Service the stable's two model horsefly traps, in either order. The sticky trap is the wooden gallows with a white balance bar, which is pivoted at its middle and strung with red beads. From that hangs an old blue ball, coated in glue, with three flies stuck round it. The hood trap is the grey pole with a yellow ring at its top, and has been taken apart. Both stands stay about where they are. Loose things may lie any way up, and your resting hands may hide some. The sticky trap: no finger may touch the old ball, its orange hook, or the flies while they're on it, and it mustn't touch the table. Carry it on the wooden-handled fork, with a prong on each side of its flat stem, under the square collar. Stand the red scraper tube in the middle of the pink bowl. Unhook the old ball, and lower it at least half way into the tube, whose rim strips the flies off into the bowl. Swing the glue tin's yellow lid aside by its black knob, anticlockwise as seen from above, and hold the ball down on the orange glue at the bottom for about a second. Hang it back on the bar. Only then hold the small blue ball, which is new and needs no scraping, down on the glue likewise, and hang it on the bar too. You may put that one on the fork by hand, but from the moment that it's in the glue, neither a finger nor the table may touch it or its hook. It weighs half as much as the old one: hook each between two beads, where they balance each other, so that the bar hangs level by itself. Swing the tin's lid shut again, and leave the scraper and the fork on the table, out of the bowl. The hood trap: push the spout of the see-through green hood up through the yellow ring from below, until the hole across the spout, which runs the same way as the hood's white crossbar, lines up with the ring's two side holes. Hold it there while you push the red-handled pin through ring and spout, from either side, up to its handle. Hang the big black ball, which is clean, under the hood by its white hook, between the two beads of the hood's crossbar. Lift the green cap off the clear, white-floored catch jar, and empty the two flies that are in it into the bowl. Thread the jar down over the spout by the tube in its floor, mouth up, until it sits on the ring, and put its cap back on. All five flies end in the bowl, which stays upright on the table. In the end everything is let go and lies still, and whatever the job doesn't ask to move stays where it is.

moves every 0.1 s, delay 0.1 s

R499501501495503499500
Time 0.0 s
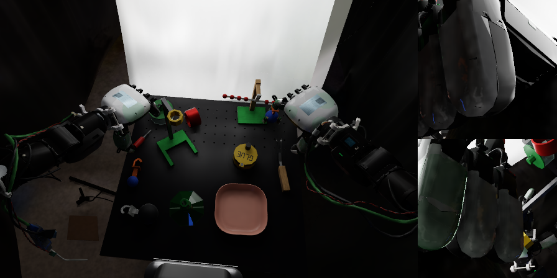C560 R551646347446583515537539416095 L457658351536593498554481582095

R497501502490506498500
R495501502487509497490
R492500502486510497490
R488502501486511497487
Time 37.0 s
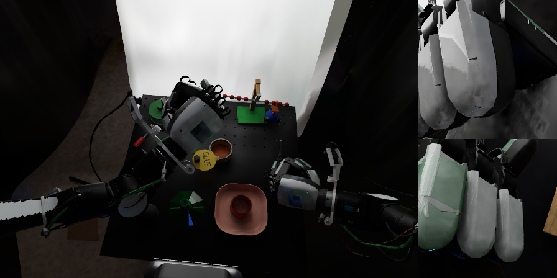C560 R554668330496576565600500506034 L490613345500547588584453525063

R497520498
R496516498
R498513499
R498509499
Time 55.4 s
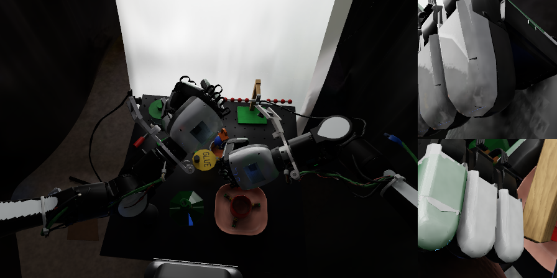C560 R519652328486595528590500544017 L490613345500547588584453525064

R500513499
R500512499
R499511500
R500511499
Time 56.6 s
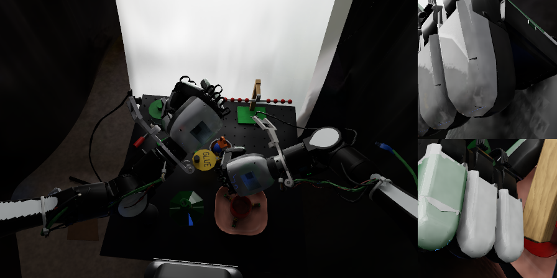C560 R518662328486595528590500544017 L490613345500547588584453525064

hold
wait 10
R500498500
R500496501
R501490500
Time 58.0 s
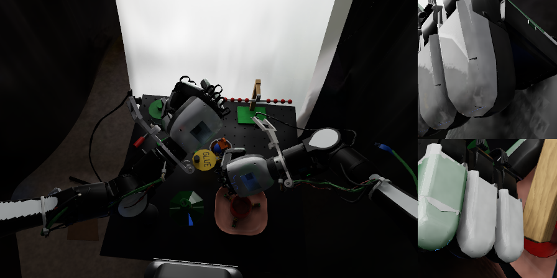C560 R519662327487595528590500544017 L490613345500547588584453525064

R501483500
R501475500
R502471501
R511475507501505501490
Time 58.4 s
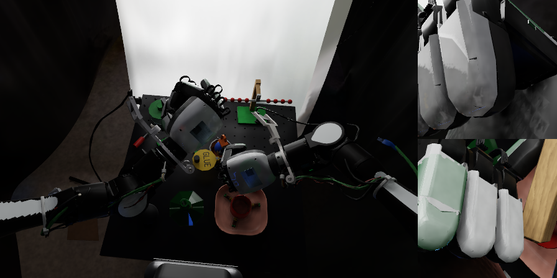C560 R519656327488596527590499544017 L490613345500547588584453525064

R521482512500509500490
R532493515499513500490
R537499518499515500490
R534503516499513499490
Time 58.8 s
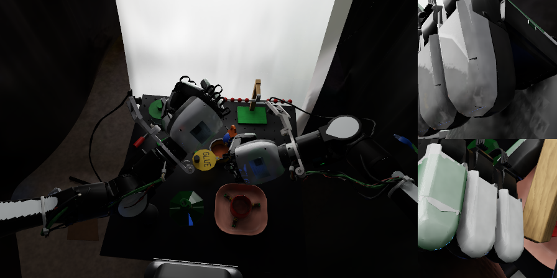C560 R525651331489596527594501534017 L490613345500547588584453525064

R535505515499513498490
R536505515498515499490
R531504514498513499490
R534504515498513499490
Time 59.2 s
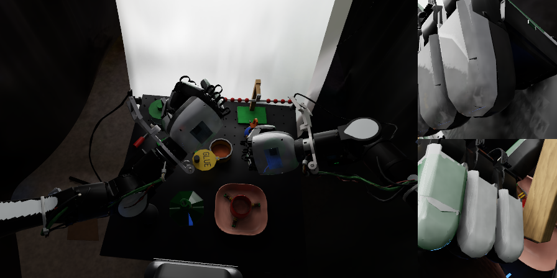C560 R537653336495597526599501517017 L490613345500547588584453525064

R534504515498514500490
R532504514499513499490
R529504512499511499490
R524503510498510499490
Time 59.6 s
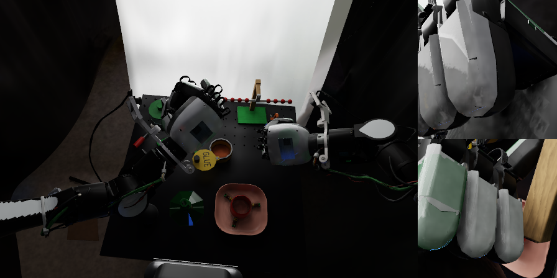C560 R548654341499597524600501501017 L490613345500547588584453525064

R521503509499509499490
R517502508500507499490
R514501506499505500490
R511501504499504500490
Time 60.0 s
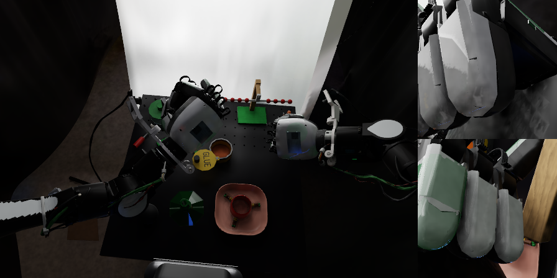C560 R555655344502598522600500490017 L490613345500547588584453525064

R509501504500503500490
R507501503500503500490
R507501504499503500490
R508501504499504500490
